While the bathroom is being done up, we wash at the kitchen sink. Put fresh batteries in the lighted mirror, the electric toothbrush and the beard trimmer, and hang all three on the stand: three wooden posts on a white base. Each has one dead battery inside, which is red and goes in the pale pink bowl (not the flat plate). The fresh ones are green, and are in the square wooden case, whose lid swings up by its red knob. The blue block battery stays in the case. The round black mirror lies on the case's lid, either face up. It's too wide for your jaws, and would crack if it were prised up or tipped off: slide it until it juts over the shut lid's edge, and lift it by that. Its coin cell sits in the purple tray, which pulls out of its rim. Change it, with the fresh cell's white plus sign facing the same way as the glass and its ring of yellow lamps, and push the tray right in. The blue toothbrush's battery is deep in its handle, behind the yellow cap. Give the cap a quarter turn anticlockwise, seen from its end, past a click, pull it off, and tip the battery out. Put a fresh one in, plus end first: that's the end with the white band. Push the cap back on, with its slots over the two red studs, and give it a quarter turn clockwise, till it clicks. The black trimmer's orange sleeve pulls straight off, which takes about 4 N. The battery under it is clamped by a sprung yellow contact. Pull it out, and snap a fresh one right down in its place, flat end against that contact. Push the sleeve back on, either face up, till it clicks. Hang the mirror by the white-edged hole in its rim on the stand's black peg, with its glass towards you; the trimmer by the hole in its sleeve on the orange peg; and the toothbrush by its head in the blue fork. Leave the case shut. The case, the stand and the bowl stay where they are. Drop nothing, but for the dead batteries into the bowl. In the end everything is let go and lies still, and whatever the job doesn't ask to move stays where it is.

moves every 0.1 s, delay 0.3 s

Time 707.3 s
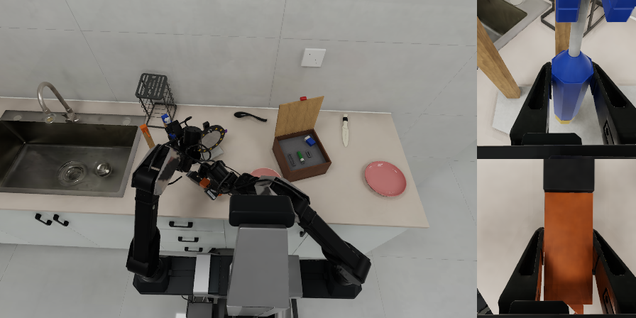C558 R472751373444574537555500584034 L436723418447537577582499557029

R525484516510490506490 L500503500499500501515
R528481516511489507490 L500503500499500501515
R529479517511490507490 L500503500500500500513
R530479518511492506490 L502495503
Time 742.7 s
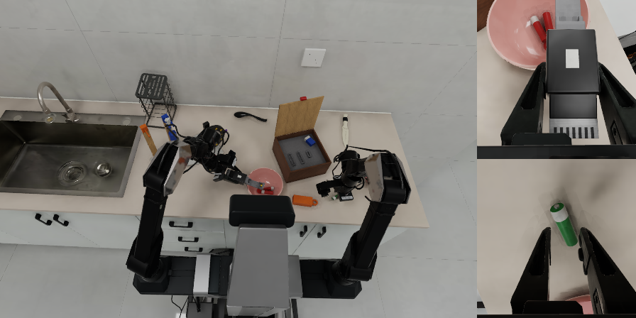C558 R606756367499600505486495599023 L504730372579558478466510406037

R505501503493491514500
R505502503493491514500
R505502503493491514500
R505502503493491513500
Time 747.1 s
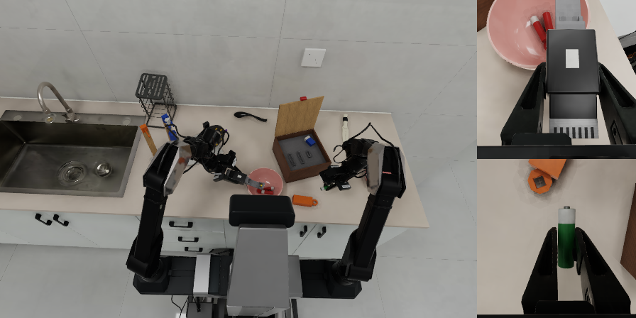C558 R589744371464593494474496597013 L504730372579558478466510406037

R466484506508509502490
R465482503507508503490
R465481501506508504490
R465481501506508505490
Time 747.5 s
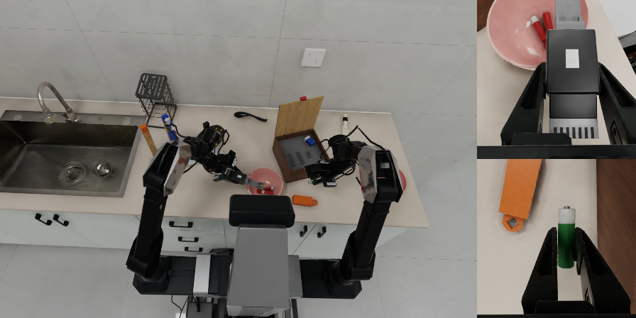C558 R576740375464593508489488599013 L504730372579558478466510406037

R479487500504504503490
R479487497504503505490
R473484496504507507490
R466480495504507508490
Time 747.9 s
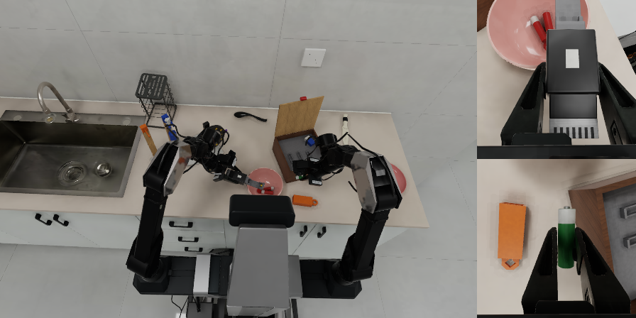C558 R563734375460590517500481598013 L504730372579558478466510406037

R478485496503503505490
R480486494503503506490
R475483492502506508490
R468479489503505510490
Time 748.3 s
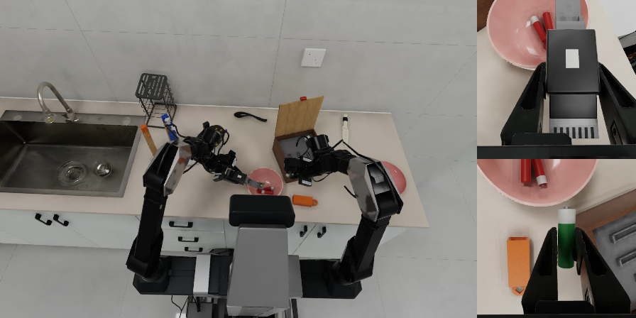C558 R553729374454586524510478597013 L504730372579558478466510406037

R480485493503502506490
R481487492501502507490
R474485490500505509490
R469483488501504510490
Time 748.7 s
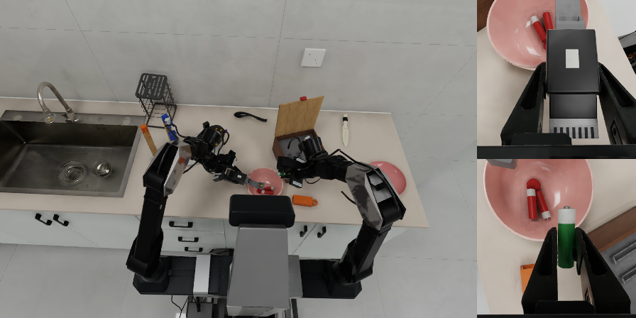C558 R543724371448580530520477595013 L504730372579558478466510406037

R466488489500502510490
R469494493500502509490
R472497494499501507490
R479500495499501505490
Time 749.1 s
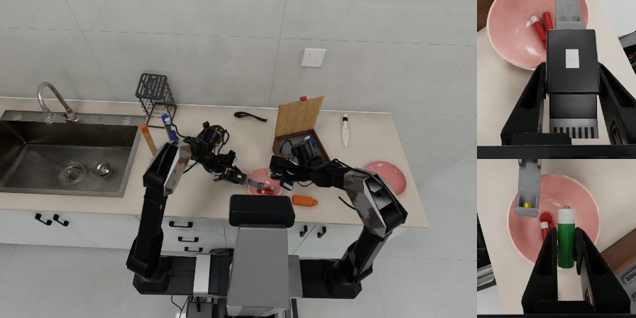C558 R532719368439572533530482594013 L504730372579558478466510406037

R483502497499501504490
R487504497499501503490
R490505498
R492504498500501501490
